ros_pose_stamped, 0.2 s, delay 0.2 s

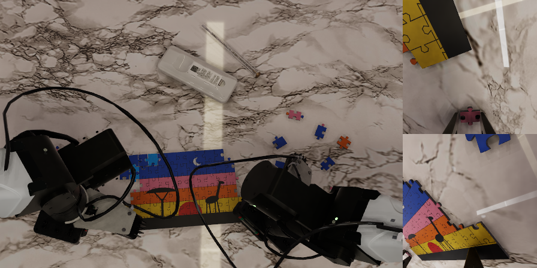R 153 -83 17, 20 44 -88, -54 -70 -47, 0. L 143 173 14, -4 0 -100, -97 25 4, 22. Camera -2 -4 859, 32 -1 -95, 2 -100 2
right_pose: {position: {x: 0.1532, y: -0.0827, z: 0.0165}, orientation: {x: -0.921, y: 0.299, z: -0.026, w: 0.248}}
right_gripper: {position: 0.0000}
left_pose: {position: {x: 0.1431, y: 0.1731, z: 0.0139}, orientation: {x: 0.612, y: -0.791, z: -0.013, w: 0.016}}
left_gripper: {position: 0.0224}

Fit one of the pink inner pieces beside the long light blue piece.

right_pose: {position: {x: 0.1561, y: -0.0922, z: 0.0105}, orientation: {x: -0.922, y: 0.310, z: -0.036, w: 0.227}}
left_pose: {position: {x: 0.1420, y: 0.1741, z: 0.0208}, orientation: {x: 0.611, y: -0.791, z: -0.020, w: 0.016}}
left_gripper: {position: 0.0142}
